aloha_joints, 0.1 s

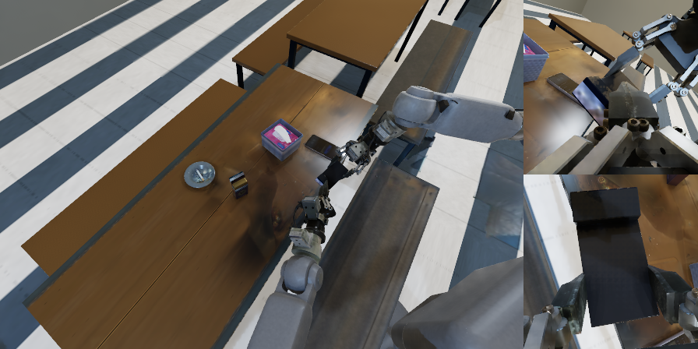R joints 36 43 -58 96 32 -31 -64, 510 -41 497, 13 48 -87, 95 19 25, 54. L joints 11 -21 44 -125 -94 -11 -2, 479 29 531, 65 -76 -5, -64 -58 50, 0. Camera 232 401 1225, 46 -26 -85, -49 -87 0
[0.188, -0.366, 0.770, -2.183, -1.643, -0.187, -0.029, 0.00, 0.624, 0.744, -1.011, 1.681, 0.553, -0.537, -1.115, 0.61]

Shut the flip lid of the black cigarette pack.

[0.198, -0.403, 0.787, -2.152, -1.618, -0.200, -0.037, 0.00, 0.624, 0.744, -1.011, 1.681, 0.553, -0.537, -1.115, 0.15]
